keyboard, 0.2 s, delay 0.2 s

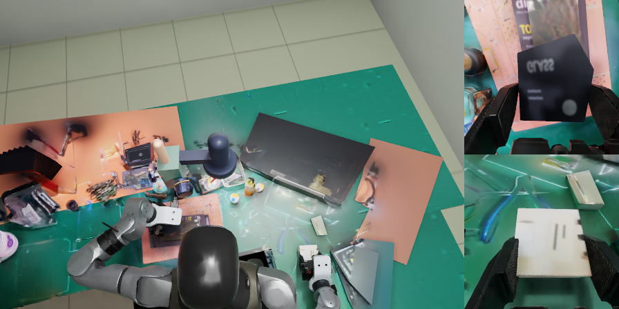R 247 1027 111, -7 58 81, 100 1 7, 52. L -197 983 200, 26 97 -2, -7 0 -100, 63. Camera 1066, 1 91 40, 100 -1 0

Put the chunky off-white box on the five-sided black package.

R> x24 L> d3 f7 s2 k1 x26
